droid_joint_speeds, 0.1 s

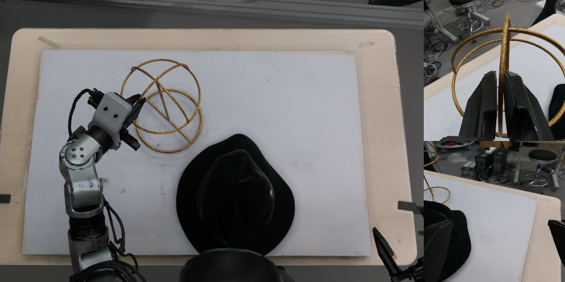R joints 18 -20 -64 -36 33 37 70, 180 -277 304, 88 40 -27, 41 -91 -3, 82. L joints -38 33 14 -6 -1 46 -52, 389 183 261, 78 -48 -39, -56 -82 -11, 6. Camera 105 33 1074, 25 1 -97, 5 -100 0

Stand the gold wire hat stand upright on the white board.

[0.00, 0.00, 0.00, 0.00, 0.00, 0.00, 0.00, 0.00, 0.01, 0.01, -0.02, -0.06, 0.04, 0.01, 0.03, 1.00]
